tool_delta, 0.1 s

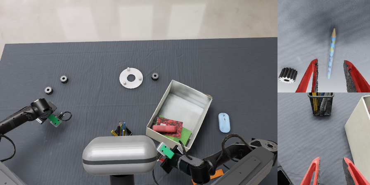R 96 1030 185, -50 76 41, 62 -1 78, 30. L -488 1152 419, -27 94 21, -60 0 -80, 31. Camera 1208, 0 90 43, 100 0 0

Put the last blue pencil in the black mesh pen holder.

R500500500500500500500 L499502501500500499501
